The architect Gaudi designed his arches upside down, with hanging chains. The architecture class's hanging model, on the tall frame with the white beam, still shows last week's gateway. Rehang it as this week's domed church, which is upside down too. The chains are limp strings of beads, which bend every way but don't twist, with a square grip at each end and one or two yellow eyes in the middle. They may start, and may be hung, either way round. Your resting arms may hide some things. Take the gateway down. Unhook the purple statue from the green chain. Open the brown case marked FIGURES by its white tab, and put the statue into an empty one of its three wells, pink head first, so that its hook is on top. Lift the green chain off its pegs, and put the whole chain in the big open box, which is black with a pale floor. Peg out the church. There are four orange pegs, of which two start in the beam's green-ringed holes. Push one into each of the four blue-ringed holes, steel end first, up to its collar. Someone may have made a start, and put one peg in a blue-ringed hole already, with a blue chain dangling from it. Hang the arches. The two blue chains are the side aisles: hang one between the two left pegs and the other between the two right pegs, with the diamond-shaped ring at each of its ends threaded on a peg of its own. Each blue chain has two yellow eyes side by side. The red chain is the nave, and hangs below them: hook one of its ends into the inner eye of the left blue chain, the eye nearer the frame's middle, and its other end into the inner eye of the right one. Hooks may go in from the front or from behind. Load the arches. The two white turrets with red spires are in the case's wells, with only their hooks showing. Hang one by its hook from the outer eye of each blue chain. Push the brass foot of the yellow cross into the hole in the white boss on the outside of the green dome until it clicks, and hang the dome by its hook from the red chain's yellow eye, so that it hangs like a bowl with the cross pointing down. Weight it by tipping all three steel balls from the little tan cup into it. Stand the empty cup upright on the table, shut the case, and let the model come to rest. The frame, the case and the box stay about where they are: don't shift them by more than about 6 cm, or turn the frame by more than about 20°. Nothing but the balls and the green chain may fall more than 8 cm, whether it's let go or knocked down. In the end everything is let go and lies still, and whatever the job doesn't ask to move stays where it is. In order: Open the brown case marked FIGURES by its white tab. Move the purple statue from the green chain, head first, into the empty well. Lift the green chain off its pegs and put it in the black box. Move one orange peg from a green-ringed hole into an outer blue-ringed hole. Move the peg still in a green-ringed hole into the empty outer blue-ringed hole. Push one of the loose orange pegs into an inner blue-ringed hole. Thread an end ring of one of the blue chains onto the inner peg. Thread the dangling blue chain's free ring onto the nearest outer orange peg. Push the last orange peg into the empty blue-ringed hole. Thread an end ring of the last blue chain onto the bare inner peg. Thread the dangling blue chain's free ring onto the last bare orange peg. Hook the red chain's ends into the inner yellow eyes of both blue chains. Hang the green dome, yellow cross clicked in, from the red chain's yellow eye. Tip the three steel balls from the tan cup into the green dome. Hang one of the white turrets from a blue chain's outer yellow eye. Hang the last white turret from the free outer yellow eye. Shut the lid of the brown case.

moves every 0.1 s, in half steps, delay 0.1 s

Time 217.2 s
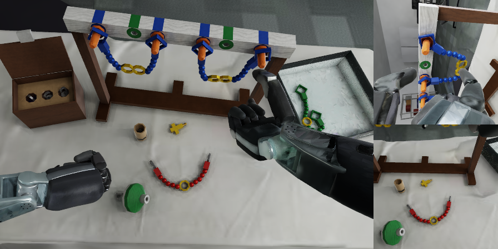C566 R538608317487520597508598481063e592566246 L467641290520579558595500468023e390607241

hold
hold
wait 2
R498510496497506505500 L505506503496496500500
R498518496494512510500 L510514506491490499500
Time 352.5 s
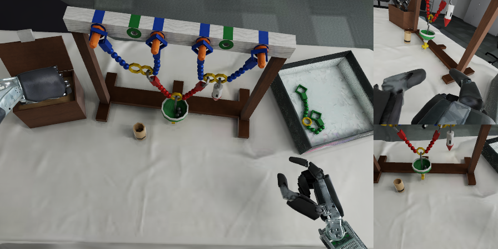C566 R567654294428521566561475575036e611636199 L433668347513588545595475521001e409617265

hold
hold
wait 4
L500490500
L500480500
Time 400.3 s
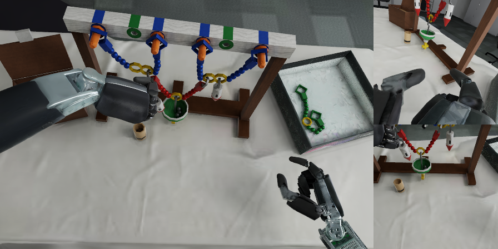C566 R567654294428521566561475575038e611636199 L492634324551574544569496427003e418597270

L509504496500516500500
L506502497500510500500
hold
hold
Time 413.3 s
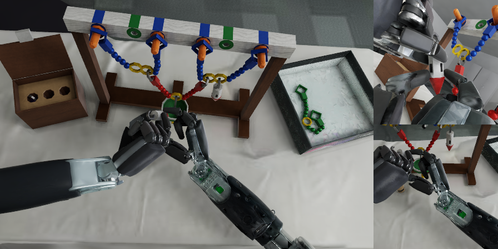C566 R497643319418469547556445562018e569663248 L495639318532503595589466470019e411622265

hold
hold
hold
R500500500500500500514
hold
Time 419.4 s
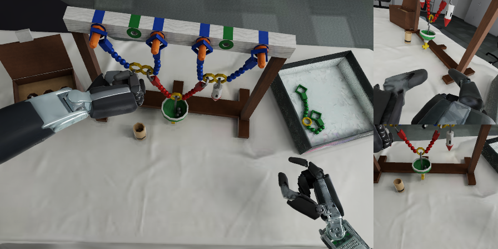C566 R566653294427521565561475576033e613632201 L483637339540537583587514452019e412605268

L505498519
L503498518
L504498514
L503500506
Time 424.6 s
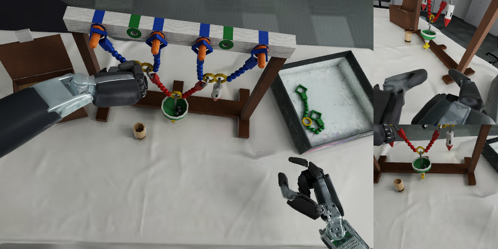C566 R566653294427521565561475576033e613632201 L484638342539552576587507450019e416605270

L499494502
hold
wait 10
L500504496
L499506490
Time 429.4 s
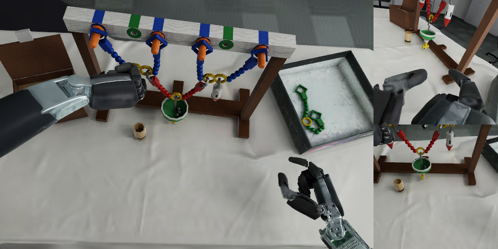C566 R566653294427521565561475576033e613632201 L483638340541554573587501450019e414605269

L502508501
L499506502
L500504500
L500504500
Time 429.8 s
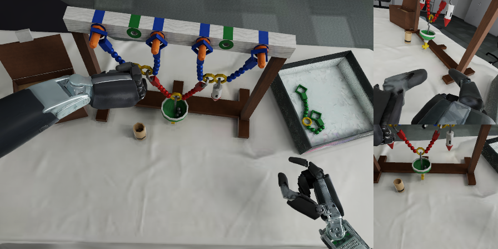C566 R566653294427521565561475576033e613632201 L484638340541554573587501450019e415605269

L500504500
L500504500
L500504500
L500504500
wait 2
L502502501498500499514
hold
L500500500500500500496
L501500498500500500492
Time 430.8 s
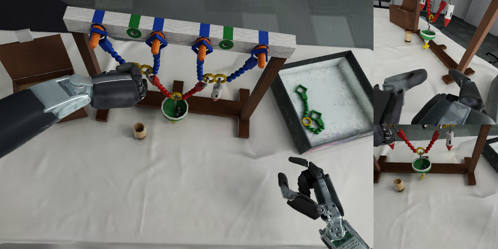C566 R566653294427521565561475576033e613632201 L484639340541554573587501450021e415606269

hold
hold
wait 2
L500500500500500500510
L500500500500500500510
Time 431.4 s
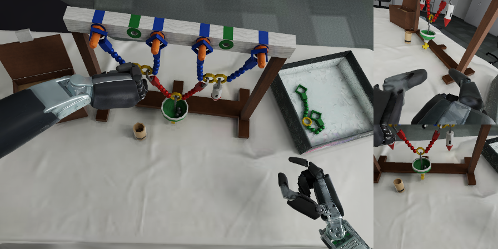C566 R566653294427521565561475576034e613632201 L484639340541554573587501450020e415606269

hold
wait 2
L500500500500500500512
L500500500500500500512
L500498500500500500507
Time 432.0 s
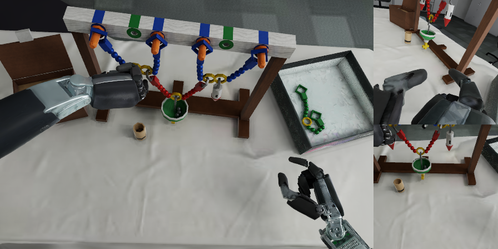C566 R566653294427521565561475576034e613632201 L484639340541555573587501450026e415606269

hold
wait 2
L496500491
L490500481
L487500471
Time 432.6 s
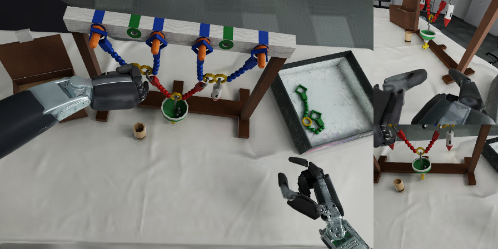C566 R566653294427521565561475576034e613632201 L483639339542555573587501450028e414605269

L485498466
L482492459
L481488457
L486490469
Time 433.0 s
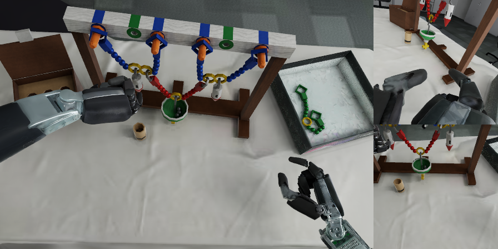C566 R566653294427521565561475576034e613632201 L480638331541555573587501450028e408604265

L489492482
L495496493
hold
hold
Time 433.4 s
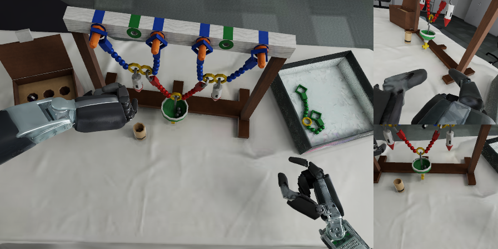C566 R566653294427521565561475576034e613632201 L479637327541555573587501450028e405603262

hold
L493498500500494496500
L487498502502488492500
L474500501504474486505
L463502500503464479505
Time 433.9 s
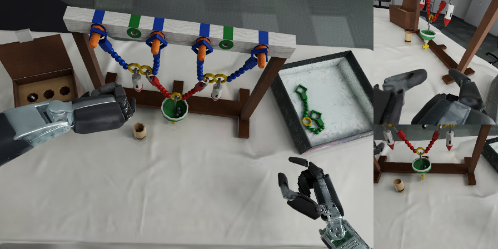C566 R566653294427521565561475576034e613632201 L477636328538552577590497457028e403603260

L453504498502454473505
L444504500504446470505
L443504499505446468506
L443504499503446467505
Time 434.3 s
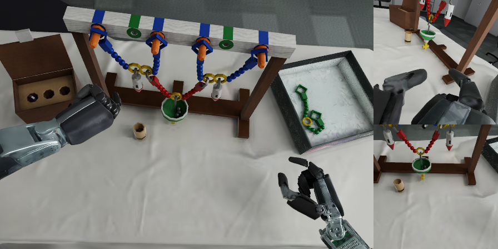C566 R566653294427521565561475576034e613632201 L466637328518543589597478491031e399606255

L445502503502444469505
L449500505504444470505
L453498510505446468506
L455498513505446468505
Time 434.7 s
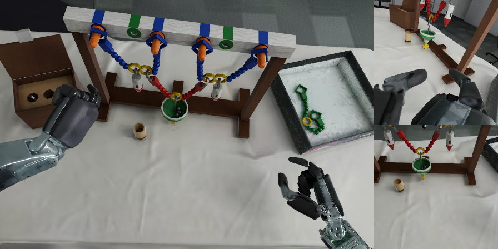C566 R566653294427521565561475576034e613632201 L454636329488539591584455530033e396609252

L444490530493454461505
L432484546481464452505e497522494
L424474563481464450506e503522502
L428474572479464449506
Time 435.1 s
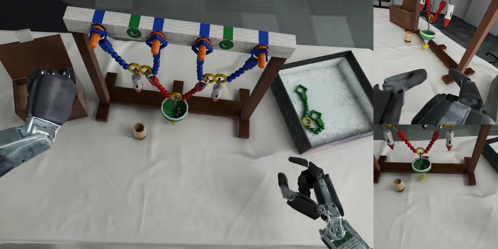C566 R566653294427521565561475576034e613632201 L441634336474554580552438559036e397613253

L434468575481466450506
L436468574481466450505
L443472566482470455505
L453474558485476461505
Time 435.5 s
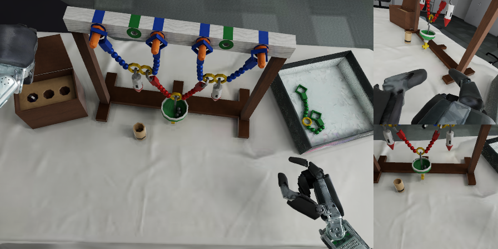C566 R566653294427521565561475576034e613632201 L427628351479574564510437577039e402615259

L464480546488480470505
L473484535491484476505
L483490525493490484500
L488494516496494491500
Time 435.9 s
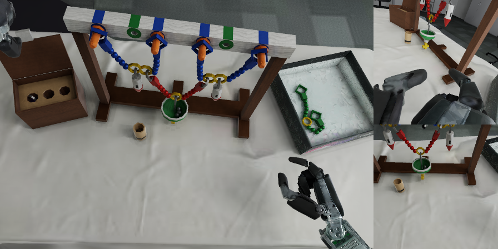C566 R566653294427521565561475576034e613632201 L419625360487583555487444582040e409613265

L496496507499498495500e506486506
Le502488501
L496498502
hold
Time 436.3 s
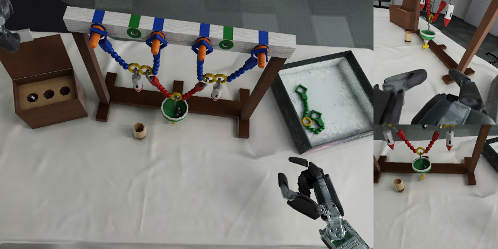C566 R566653294427521565561475576034e613632201 L418624361490584553483446582041e411611267

hold
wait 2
L501510503
L500520504
L497542510
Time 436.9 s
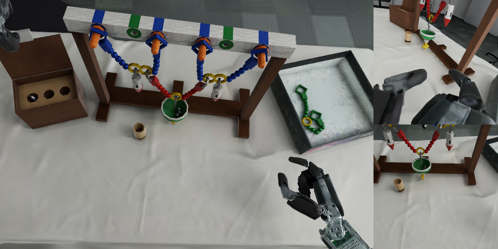C566 R566653294427521565561475576034e613632201 L418625362490584554483445582041e411612267

L496556514
L497556512497498501495
L498546511498498499495
L499530506500500500495
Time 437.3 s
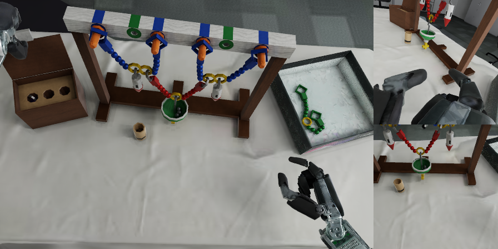C566 R566653294427521565561475576034e613632201 L418635364489584553483446582041e414615268

L498520503
L499510502
L500504500
hold
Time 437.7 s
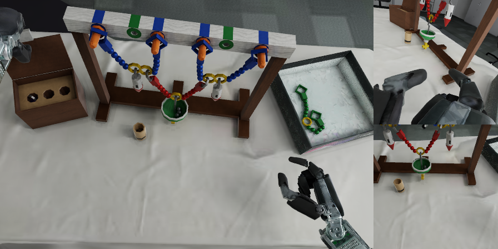C566 R566653294427521565561475576034e613632201 L418638365489584553484446582039e414617268

hold
L503500488504500500500
L507498476509500501500
L511498453515500502492
L516502433520500505492
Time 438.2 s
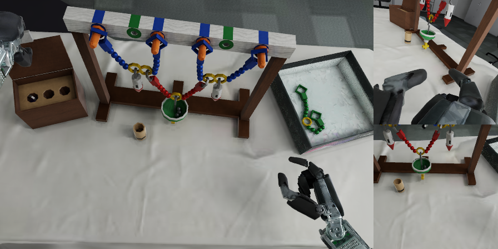C566 R566653294427521565561475576034e613632201 L419638362488581558484441579037e410619265

L518516425522502506500
L518524425525502505500
L518538429525500505500
L516550433524500507500
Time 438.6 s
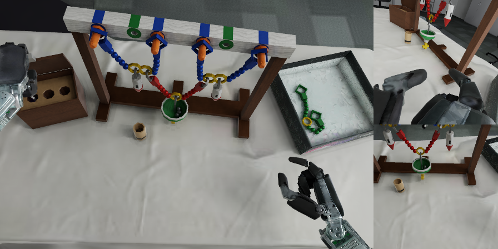C566 R566653294427521565561475576034e613632201 L423641347486568572486427567031e399625252

L514562444522500506500
L510566450523500504500e501574450
L512568463521500503500e515582453
L507570472518500501500
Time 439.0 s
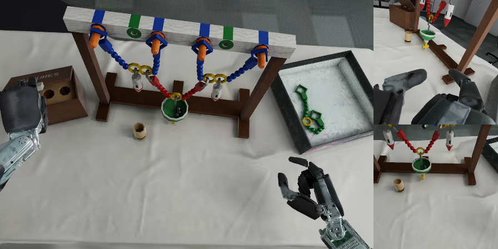C566 R566653294427521565561475576034e613632201 L427654335483551585491414550031e398637242

L502558485515500502500
L500550493512498503500
L499534497508498502500e530548480
L499526497504500500500e527544481
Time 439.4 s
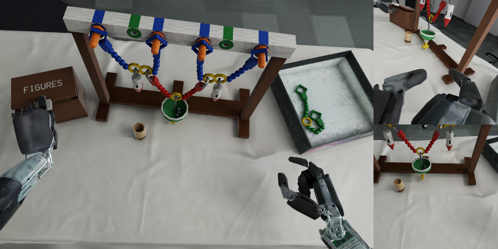C566 R566653294427521565561475576034e613632201 L427663334482541589493409541031e401646237

L497516498
L498504499
hold
hold
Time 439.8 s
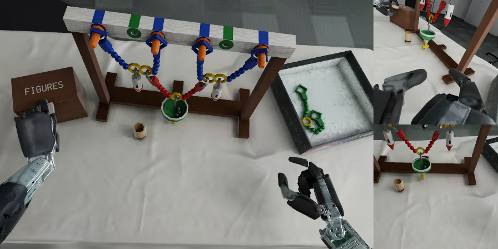C566 R566653294427521565561475576034e613632201 L427665333482540590492408540031e404651235

L501500491
L504500481
L505502468
L508506458e503520458
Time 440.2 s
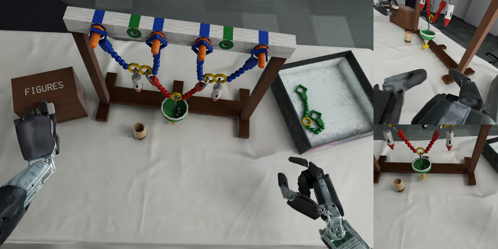C566 R566653294427521565561475576034e613632201 L428665331482540590492408539031e404651233

L510502443e503524444
L511498430
L506478439498500499508
L499460451497500501508
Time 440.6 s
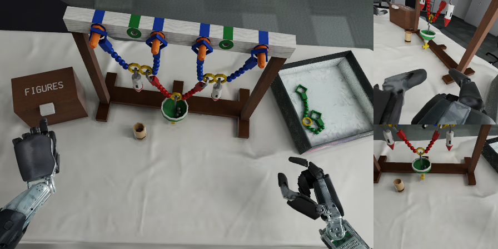C566 R566653294427521565561475576034e613632201 L430664319482540590492408539031e403654223

L497456466500500500506e496502463
L497464473502502501506e509514464
L497478482501500498505
L499486490
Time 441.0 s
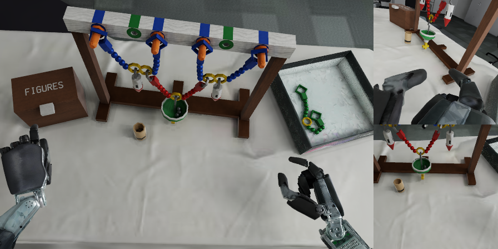C566 R566653294427521565561475576034e613632201 L429656312482540590492408539034e401652216

L499492495e510512490
L498496499e512514491
hold
hold
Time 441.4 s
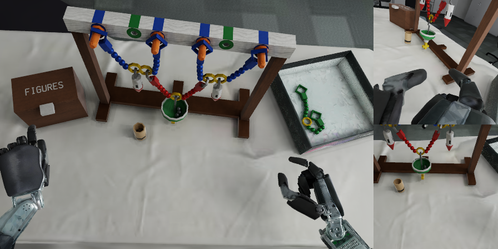C566 R566653294427521565561475576034e613632201 L429655311482540590493408539034e402654215

hold
hold
hold
hold
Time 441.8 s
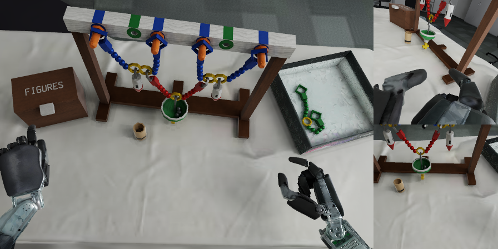C566 R566653294427521565561475576034e613632201 L429655311482540590493408539034e402654215

hold
hold
hold
hold
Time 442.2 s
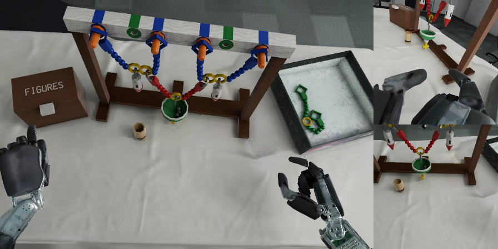C566 R566653294427521565561475576034e613632201 L429655311482540590493408539034e402654215

hold
hold
hold
hold
